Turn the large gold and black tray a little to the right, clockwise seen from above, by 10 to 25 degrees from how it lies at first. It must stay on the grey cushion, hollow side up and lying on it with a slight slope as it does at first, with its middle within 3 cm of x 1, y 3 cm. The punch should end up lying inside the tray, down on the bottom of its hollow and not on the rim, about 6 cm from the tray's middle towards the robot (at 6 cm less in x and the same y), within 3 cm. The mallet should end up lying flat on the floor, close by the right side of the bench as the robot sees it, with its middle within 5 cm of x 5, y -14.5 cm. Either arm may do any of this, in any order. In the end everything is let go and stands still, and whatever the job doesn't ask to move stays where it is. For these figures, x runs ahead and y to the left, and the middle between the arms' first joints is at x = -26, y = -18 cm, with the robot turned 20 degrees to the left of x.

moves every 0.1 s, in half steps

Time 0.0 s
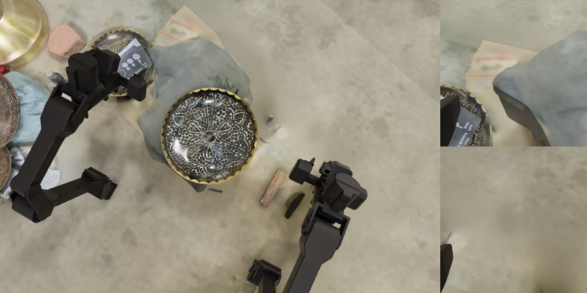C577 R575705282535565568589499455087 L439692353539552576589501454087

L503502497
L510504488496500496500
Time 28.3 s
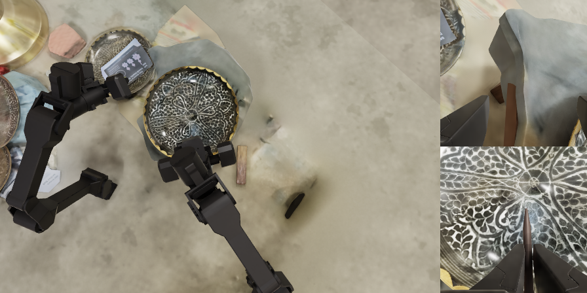C577 R483697295480569570596500527004 L431697341541564565586449496052

hold
hold
R479512522
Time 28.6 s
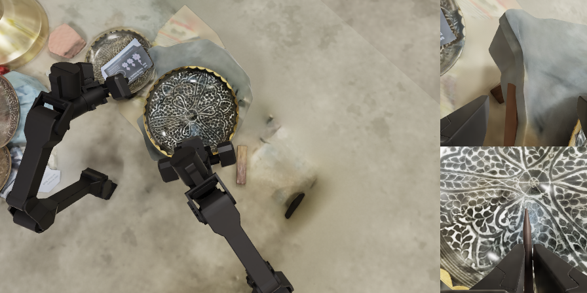C577 R483697295480569570596500527004 L431697341541564565586449496052

R438548565500496500496
R405582598
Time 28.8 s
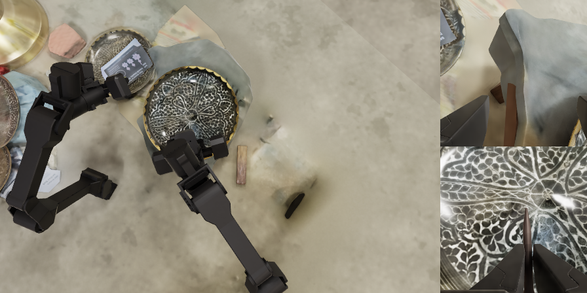C577 R475703303480568570596500528004 L431697341541564565586449496052

R417578581499496499496
R460540539
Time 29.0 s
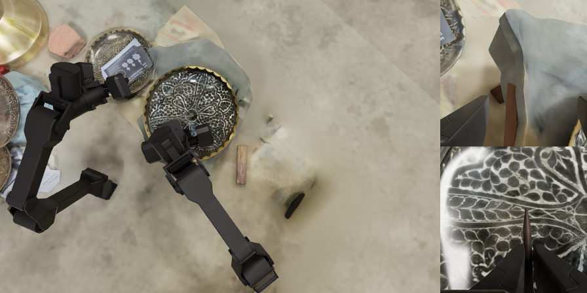C577 R468711310479569569595499530004 L431697341541564565586449496052

R491504508
R500496500
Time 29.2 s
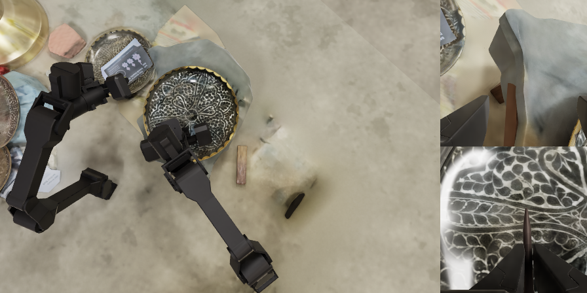C577 R467711311479569569595499530004 L431697341541564565586449496052

hold
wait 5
R500502500
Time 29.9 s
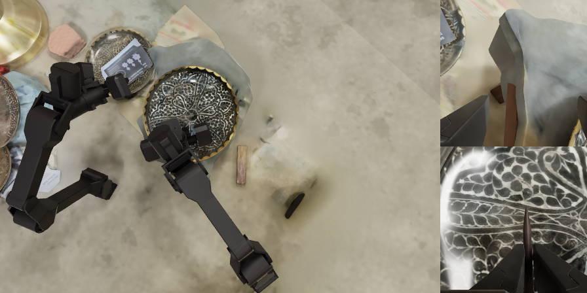C577 R467711311479569569595499530004 L431697341541564565586449496052

R500506500
R500508500
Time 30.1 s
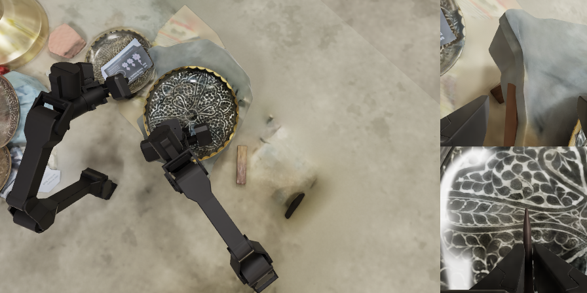C577 R467711311479569569595499530004 L431697341541564565586449496052

R500510500
R500508500
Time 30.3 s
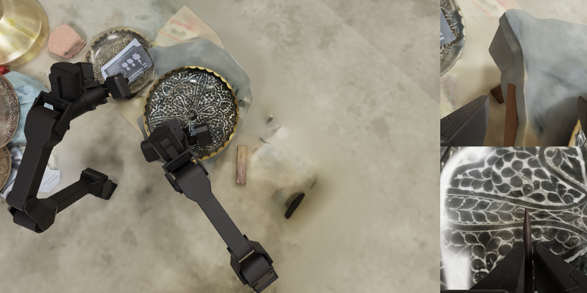C577 R467712311479569569595499530004 L431697341541564565586449496052

R500508500
R500508500
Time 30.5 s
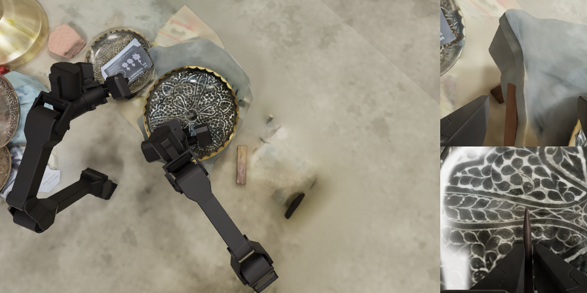C577 R467713311479569569595499530004 L431697341541564565586449496052

R500508500
R500506500
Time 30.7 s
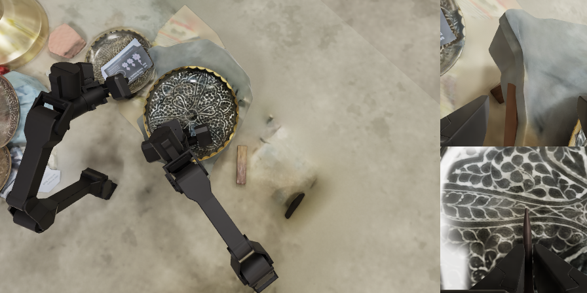C577 R467714311479569569595499530004 L431697341541564565586449496052

R500508500
R500506500
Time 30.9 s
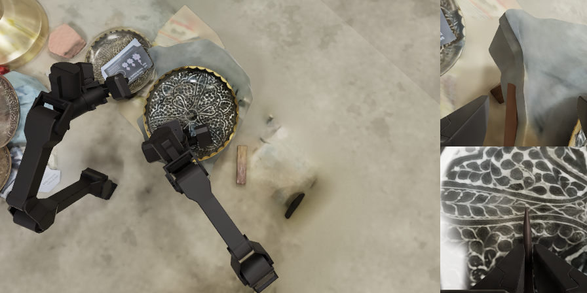C577 R467714311479569569595499530004 L431697341541564565586449496052

R500506500
R500508500
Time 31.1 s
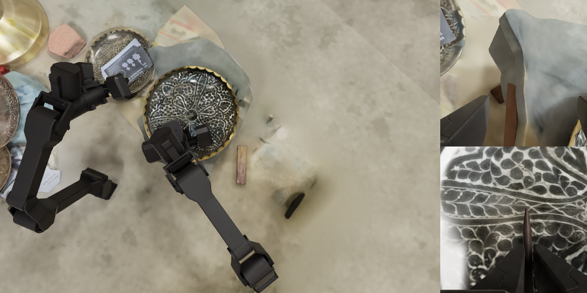C577 R467714311479569570595499530004 L431697341541564565586449496052

R500508500
R500500500
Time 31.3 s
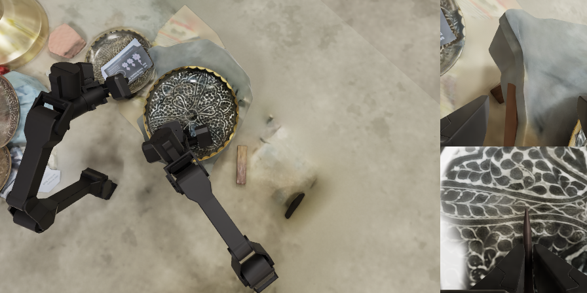C577 R467714311479568570595499530004 L431697341541564565586449496052

hold
hold
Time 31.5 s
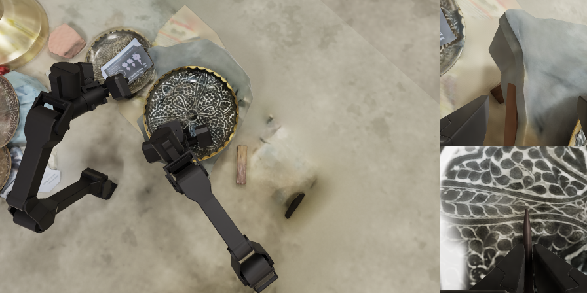C577 R467714311479569569595499530004 L431697341541564565586449496052

hold
hold
R501502501501500501514
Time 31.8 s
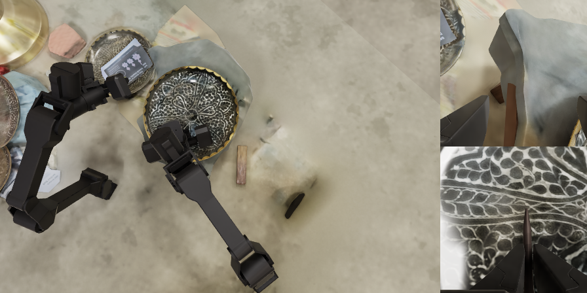C577 R467714311479569569595499530004 L431697341541564565586449496052

R500502500501500501510
R500502500500500500509
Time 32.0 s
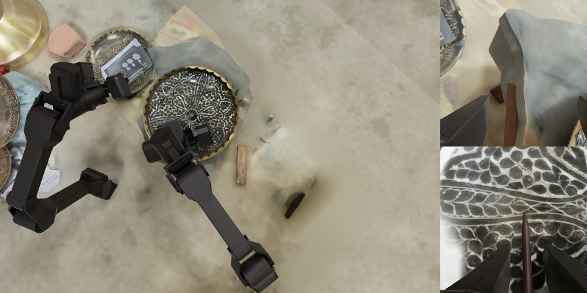C577 R467715311479569570596499530014 L431697341541564565586449496052

R499498499500500500495
R500500500500500500505
